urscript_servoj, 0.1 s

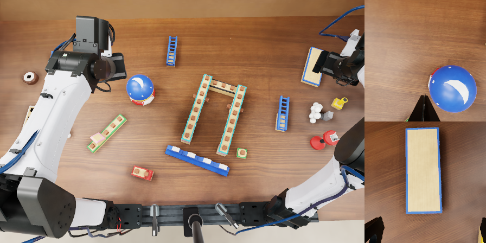R joints -27 115 89 -34 -2 -3, 447 -471 117, 46 -20 -86, -40 -92 0, 88. L joints -7 94 81 -46 -8 -12, 411 224 198, 51 6 -86, 13 -99 1, 0. Camera 61 29 780, 30 -1 -95, -2 -100 0
servoj([-0.4658, 2.0061, 1.5477, -0.5859, -0.0335, -0.0437]) # right
rq_move(13) # right
servoj([-0.1220, 1.6451, 1.4064, -0.8084, -0.1371, -0.2171]) # left
rq_move(255) # left

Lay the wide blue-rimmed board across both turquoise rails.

servoj([-0.4458, 2.1177, 1.6317, -0.5520, -0.0241, -0.0399]) # right
servoj([-0.0471, 1.5524, 1.3552, -0.8347, -0.1218, -0.1864]) # left
